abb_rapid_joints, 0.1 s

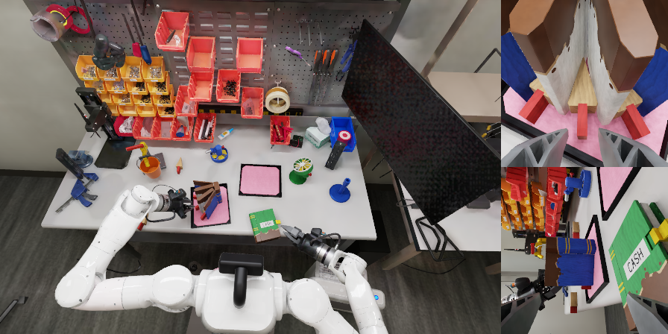R joints 9 42 -32 -136 133 46 13, 273 -155 120, 54 81 -22, -4 -23 -97, 62. L joints 7 9 -9 -116 -53 40 -52, 381 267 84, 35 -49 -80, -81 -58 0, 21. Camera -113 -34 1198, 54 3 -84, 7 -100 1
T_ROB_R: MoveAbsJ [9.0,42.1,-32.0,-135.9,133.3,45.9,13.4], vmax, fine, tool0;
T_ROB_R: g_MoveTo 62.4;
T_ROB_L: MoveAbsJ [6.6,9.0,-9.2,-116.2,-53.2,40.0,-51.7], vmax, fine, tool0;
T_ROB_L: g_MoveTo 21.3;

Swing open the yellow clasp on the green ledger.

T_ROB_R: MoveAbsJ [6.6,47.8,-46.6,-134.5,121.5,39.6,29.1], vmax, fine, tool0;
T_ROB_R: g_MoveTo 62.3;
T_ROB_L: g_MoveTo 22.4;
